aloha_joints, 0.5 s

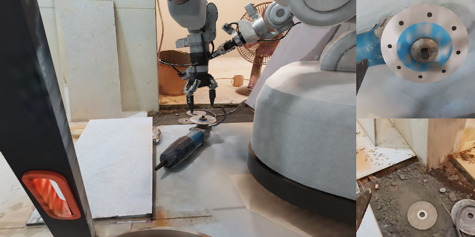R joints -114 72 28 124 11 -14 4, 315 -221 291, 83 10 -55, 13 -99 3, 101. L joints 30 -69 51 -94 -126 34 -83, 241 -2 144, -10 3 -99, -29 -96 0, 101. Camera -50 672 379, 47 -81 -34, -87 -50 0
[0.530, -1.208, 0.889, -1.633, -2.203, 0.595, -1.446, 1.00, -1.983, 1.263, 0.497, 2.162, 0.200, -0.241, 0.064, 1.00]

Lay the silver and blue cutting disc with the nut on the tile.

[0.483, -1.209, 1.001, -1.568, -2.172, 0.550, -1.322, 1.00, -1.983, 1.263, 0.497, 2.162, 0.200, -0.241, 0.064, 1.00]
